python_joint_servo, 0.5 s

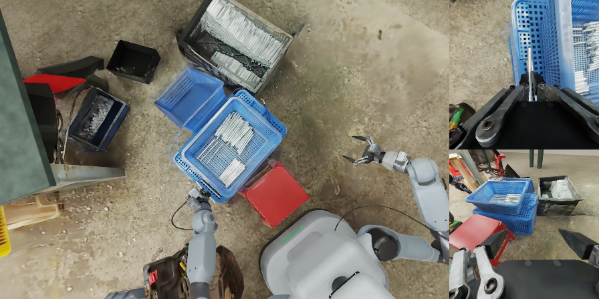R joints -134 51 108 122 52 -35 -51, 296 -447 520, 74 32 -60, 38 -93 -3, 101. L joints 126 48 -63 -97 -153 16 -23, 561 219 338, 37 -17 -91, 5 -98 20, 8. Camera 573 59 1728, 6 -4 -100, -63 -78 0
right.servo_j([-2.336, 0.897, 1.892, 2.132, 0.911, -0.603, -0.898])
right.gripper.move(0.101)
left.servo_j([2.208, 0.843, -1.098, -1.690, -2.663, 0.273, -0.399])
left.gripper.move(0.008)

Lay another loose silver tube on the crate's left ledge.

left.servo_j([2.455, 0.855, -1.199, -1.614, -2.655, 0.139, -0.433])
left.gripper.move(0.000)
